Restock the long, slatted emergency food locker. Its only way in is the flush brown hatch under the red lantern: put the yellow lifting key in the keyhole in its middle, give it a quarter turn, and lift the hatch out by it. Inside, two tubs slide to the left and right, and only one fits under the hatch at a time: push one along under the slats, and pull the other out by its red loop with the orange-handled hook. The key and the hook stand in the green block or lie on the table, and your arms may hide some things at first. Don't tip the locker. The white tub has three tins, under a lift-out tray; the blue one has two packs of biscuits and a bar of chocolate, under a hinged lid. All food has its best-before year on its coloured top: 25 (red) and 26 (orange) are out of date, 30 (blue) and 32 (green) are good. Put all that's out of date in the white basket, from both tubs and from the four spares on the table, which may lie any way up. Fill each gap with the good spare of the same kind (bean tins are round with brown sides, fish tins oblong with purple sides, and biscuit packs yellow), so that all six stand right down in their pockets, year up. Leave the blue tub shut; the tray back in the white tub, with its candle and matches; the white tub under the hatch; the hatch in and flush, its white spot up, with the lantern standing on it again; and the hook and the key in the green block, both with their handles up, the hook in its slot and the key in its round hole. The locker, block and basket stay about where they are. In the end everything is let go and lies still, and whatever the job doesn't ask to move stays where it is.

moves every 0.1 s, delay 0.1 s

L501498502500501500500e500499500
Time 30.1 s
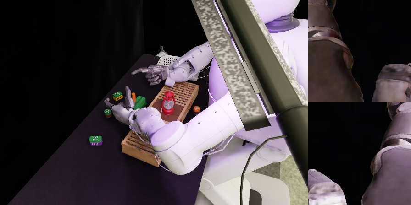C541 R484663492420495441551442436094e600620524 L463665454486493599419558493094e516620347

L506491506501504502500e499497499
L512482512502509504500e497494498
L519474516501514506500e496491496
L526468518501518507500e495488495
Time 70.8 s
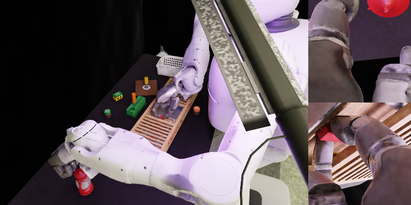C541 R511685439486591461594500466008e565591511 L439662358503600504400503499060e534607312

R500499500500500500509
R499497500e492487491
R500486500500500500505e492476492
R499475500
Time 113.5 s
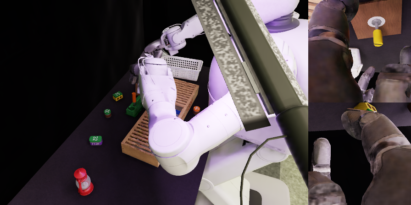C541 R494664515476594476572500430023e597586533 L484651450490597520433478571060e515611337

L429518457504477485500e511512491
L429521447505475484500e511512490
L437522440507475484500e512511490
L448521440507477486500e511510490
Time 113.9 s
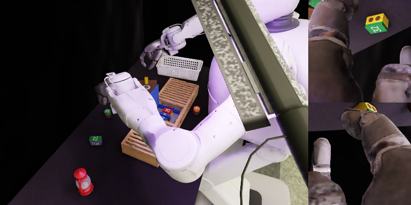C541 R494664515476594476572500430023e597586533 L454659428504596527409492541060e519615334

L462517450506482490500e509507493
L479511469504490494500e505504496
L493504488501497498500e502501499
L499500498
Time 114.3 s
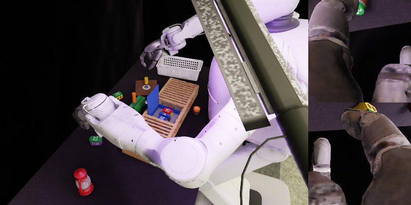C541 R494664515476594476572500430023e597586533 L444664414509594534403500525060e522617331

hold
hold
hold
R500499500500500500530
R500498500500500500530
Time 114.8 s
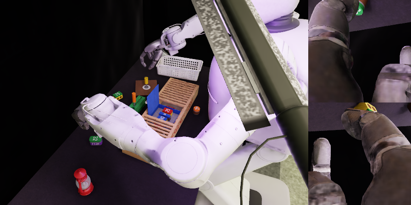C541 R494664515476594476572500430036e597586533 L444664414508594533403500525060e522617331

R500499500500500500516
hold
hold
hold
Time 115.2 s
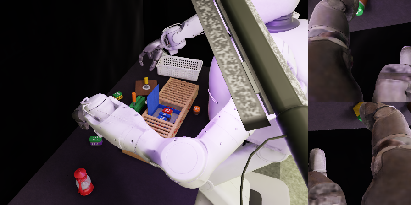C541 R494664515476594476572500430051e598587533 L444664414508594533403500525060e522617331

R503502494499497500500e502503501
R511505478496491499500e510511503
R523507462492485499500e520520505
R534506455491481499500e529524505
R541502458493479499500e535523504
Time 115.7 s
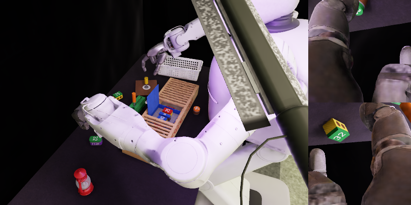C541 R502666501483591463584494447051e605593534 L444664414508594533403500525060e522617331

R544497467495480500500e537519503
R542495477498482500500e535513501
R535495486500486499500e528507500
R522497493500492499500e517503500
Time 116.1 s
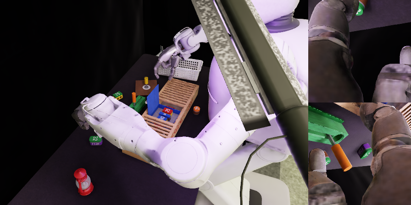C541 R519664490495590456595492471051e617599535 L444664414508594533403500525060e522617331

R508499498e507501500
hold
hold
hold
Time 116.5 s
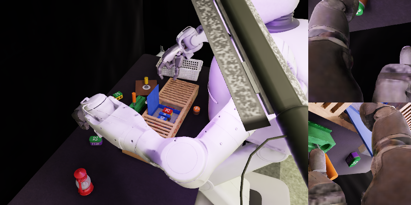C541 R521663489496590456596491473051e620600535 L444664414508594533403500525060e522617331

hold
R502503497e500502500
R504509488503498499500e498508498
R506516477505497498500e495517496
R509520468506496498500e494525493
R511521465508496498500e496530490
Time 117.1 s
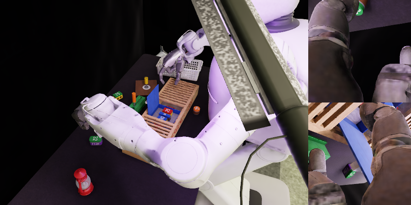C541 R524669481500593462597491477051e620607533 L444664414508594533403500525060e522617331

R510518465508498499500e498535487
R509514468507501501500e503537484
R508510474507503503500e508536482
R507505482506505503500e511532481
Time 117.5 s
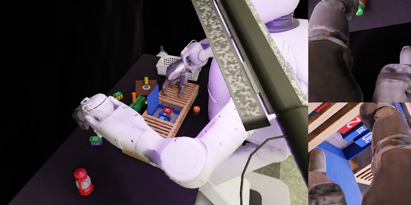C541 R528676468498597474597495476051e620620527 L444664414508594533403500525060e522617331

R505502489505507503500e512527482
R504501495504507502500e511520485
R503500498502504501500e508512491
Re503504496
